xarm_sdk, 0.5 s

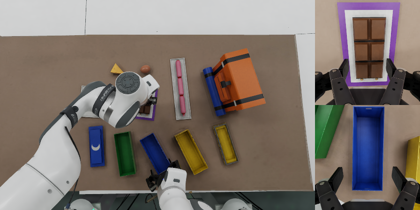R 280 -17 94, 30 17 -94, 50 -87 0, 87. L 567 64 49, -3 -4 -100, -14 -99 4, 66. Camera 450 -11 870, 12 1 -99, -1 -100 -1
right.set_servo_cartesian([279.6, -16.9, 93.8, -179.8, -20.1, 30.0])
right.set_gripper_position(844)
left.set_servo_cartesian([566.8, 64.2, 49.4, 177.7, 1.2, -8.1])
left.set_gripper_position(641)

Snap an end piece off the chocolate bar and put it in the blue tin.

right.set_servo_cartesian([279.6, -16.9, 93.8, -179.9, -20.0, 30.0])
right.set_gripper_position(850)
left.set_servo_cartesian([576.2, 59.7, 35.5, 179.9, -0.4, -8.2])
left.set_gripper_position(642)
